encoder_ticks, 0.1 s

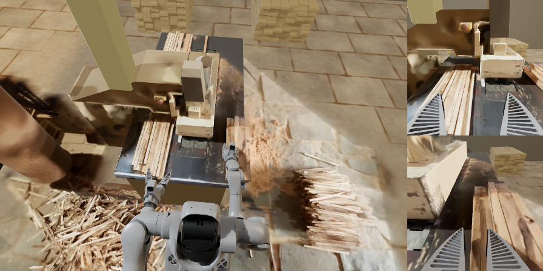R joints -53 5 -8 -118 -2 -61 -7, 633 -154 111, 82 2 -57, 2 -100 0, 43. L joints 128 -5 -7 -164 -4 17 -5, 338 266 248, 93 3 -36, 3 -100 0, 119. Camera -127 -5 1426, 53 2 -85, 8 -100 2
1448,2107,1961,702,2028,1354,1971,43,3508,1996,1965,183,1999,2236,1992,119

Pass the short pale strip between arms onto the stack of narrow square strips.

1455,2105,1966,745,2031,1390,1974,44,3508,1996,1965,183,1999,2236,1992,119
